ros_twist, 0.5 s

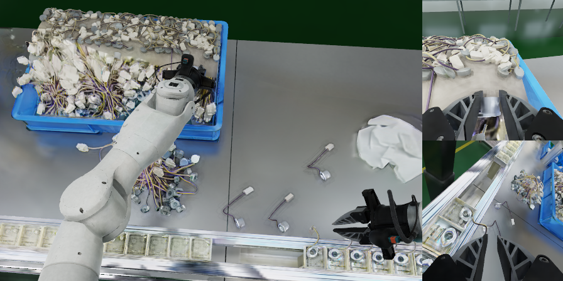R 294 -305 203, 5 69 -72, 81 39 43, 12. L 755 61 115, 83 -15 -54, -17 -98 1, 22. Camera 95 -32 1041, 42 3 -91, 7 -100 0

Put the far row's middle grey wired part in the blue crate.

right_twist: {linear: {x: 0.000, y: 0.000, z: 0.000}, angular: {x: 0.00, y: 0.00, z: 0.00}}
right_gripper: {position: 0.012}
left_twist: {linear: {x: 0.002, y: -0.001, z: 0.002}, angular: {x: 0.00, y: -0.01, z: 0.00}}
left_gripper: {position: 0.033}
